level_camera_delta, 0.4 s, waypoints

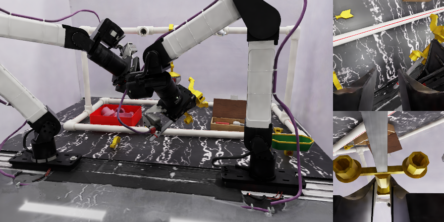R 74 228 761, 34 68 65, -68 -30 67, 20. L -88 194 799, 65 60 47, 76 -50 -41, 38. Camera 383, 0 31 95, 100 0 0

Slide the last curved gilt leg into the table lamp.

R507505492495512505485 L409526475516459534501
